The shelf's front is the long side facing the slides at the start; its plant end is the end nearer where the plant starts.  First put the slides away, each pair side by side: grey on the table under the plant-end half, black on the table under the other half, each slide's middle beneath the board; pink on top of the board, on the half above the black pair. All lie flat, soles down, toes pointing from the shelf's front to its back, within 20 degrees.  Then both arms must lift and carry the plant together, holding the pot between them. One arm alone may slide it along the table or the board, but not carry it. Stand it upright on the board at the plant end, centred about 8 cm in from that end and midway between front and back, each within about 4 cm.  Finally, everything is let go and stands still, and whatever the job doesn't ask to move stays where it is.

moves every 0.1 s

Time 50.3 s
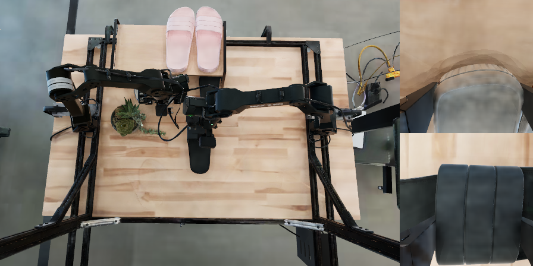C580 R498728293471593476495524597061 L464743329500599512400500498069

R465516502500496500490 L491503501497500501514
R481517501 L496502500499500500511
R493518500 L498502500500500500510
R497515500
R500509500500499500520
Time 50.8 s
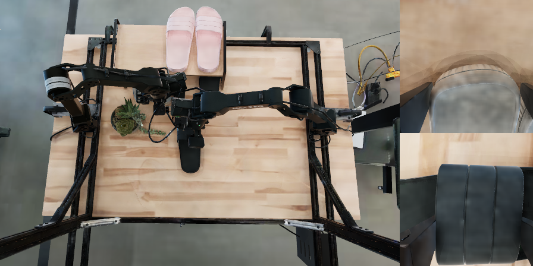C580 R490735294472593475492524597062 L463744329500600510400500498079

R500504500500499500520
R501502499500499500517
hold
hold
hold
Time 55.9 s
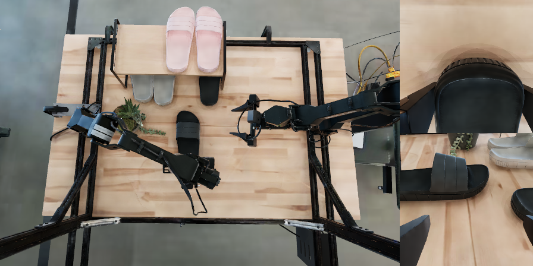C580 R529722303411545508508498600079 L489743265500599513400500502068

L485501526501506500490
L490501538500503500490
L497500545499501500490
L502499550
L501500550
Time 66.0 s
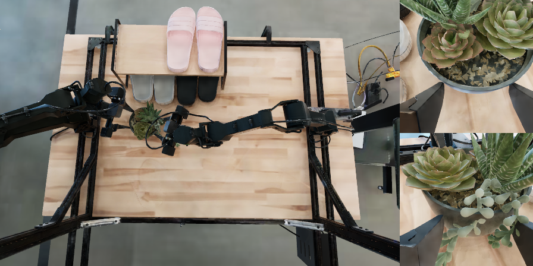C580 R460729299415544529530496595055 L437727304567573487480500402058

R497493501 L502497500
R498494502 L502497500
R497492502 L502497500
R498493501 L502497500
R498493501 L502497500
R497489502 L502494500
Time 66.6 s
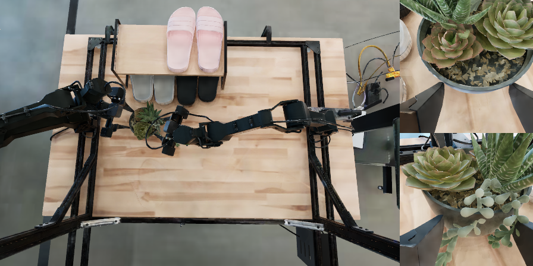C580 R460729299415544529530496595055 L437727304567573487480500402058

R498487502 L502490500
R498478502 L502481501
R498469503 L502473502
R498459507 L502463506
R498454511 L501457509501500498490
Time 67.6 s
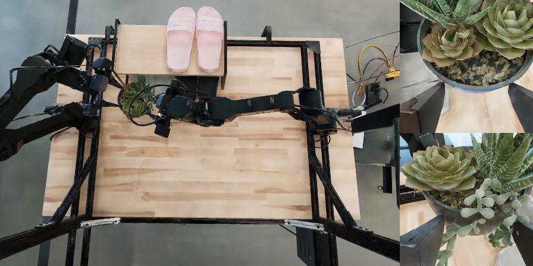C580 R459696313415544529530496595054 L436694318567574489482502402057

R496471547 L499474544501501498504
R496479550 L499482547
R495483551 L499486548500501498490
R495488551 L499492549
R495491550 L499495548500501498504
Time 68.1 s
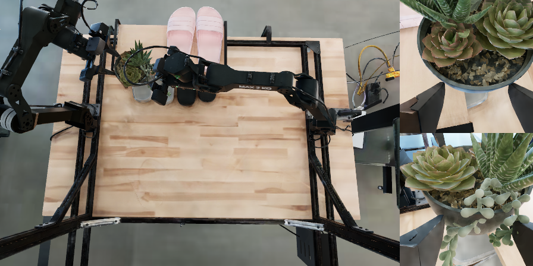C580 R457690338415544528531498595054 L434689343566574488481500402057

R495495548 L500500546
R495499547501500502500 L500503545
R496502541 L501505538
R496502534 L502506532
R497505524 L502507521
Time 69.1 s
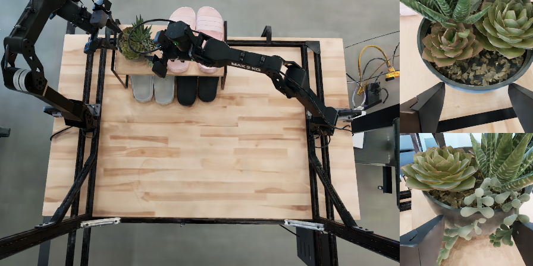C580 R455697361414543528531498595054 L432695366567573487481500402057

R500501500 L502505498
R500502500 L502505499
R501502500 L502504499
R501501501 L501504499
R500501500501500501514 L501503499500501499514
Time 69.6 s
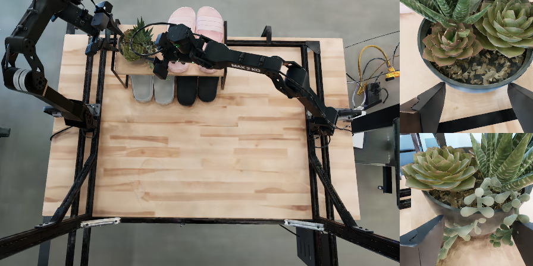C580 R456699360414543528530499595056 L432697366568572486480500402057

R500500500501500501515 L501503499500501500513
R501499500501500501522 L501500499500501499520
R503498500500500500513 L498498500499500500512
R507494498500500500507 L493495500499499500507
R510490496 L490491500
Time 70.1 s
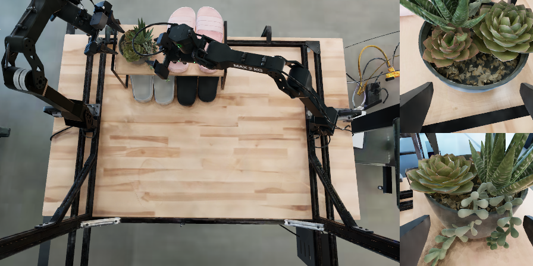C580 R457697360414541528531498595079 L431696365569571486480500402079

R516487493 L483487497500494501500
R520485490 L480482494501488502500
R527481486 L475479489501480503500
R532477483 L473477485500475504500
R526481486 L479483487499479503500
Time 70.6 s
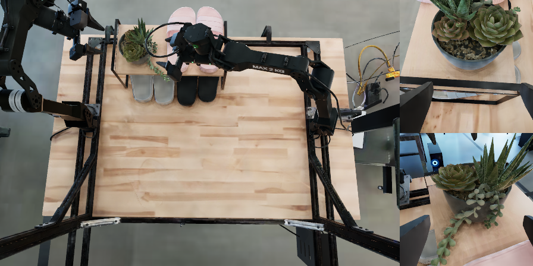C580 R469687354413541528530498595079 L420686361567574506508500400079

R518487490 L487490490499485501500
R508495495 L495497495500493500500
R503499499 L498499498
hold
hold
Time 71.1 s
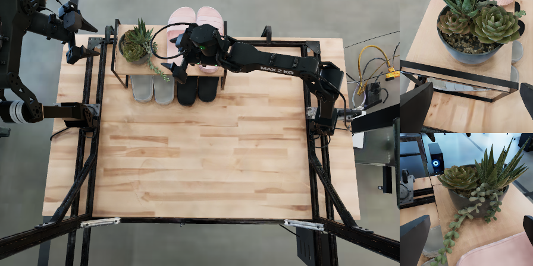C580 R472685352413541528530498595079 L418684359565575512518500402079

hold
hold
hold
hold
hold
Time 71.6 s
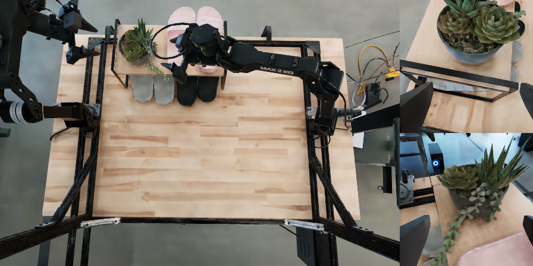C580 R472685352413541528530498595079 L418684359565575512518500402079

hold
hold
hold
hold
hold
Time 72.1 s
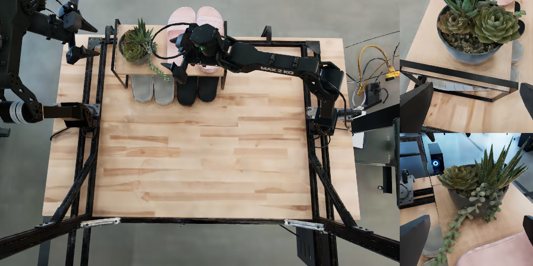C580 R472685352413541528530498595079 L418684359565575512518500402079

hold
hold
hold
hold
hold
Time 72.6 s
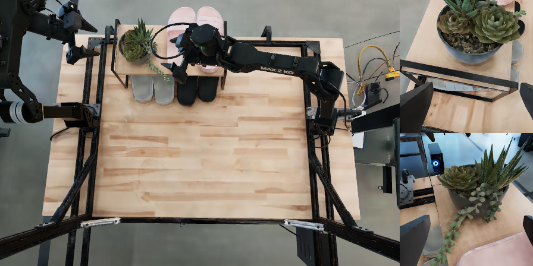C580 R472685352413541528530498595079 L418684359565575512518500402079

done
